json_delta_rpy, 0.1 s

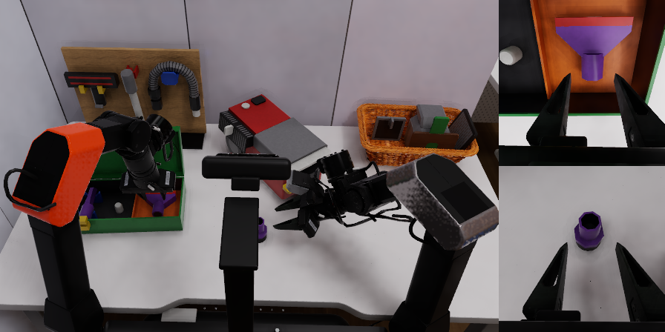R 227 -73 74, 10 86 -50, 99 -11 0, 46. L 285 225 69, 21 0 -98, 5 -100 1, 41. Camera -385 -19 859, 70 2 -71, 3 -100 0

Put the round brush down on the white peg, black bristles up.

{"right": {"grip": 0.51}, "left": {"position": {"x": -0.1, "y": 0.1, "z": -0.7}}}
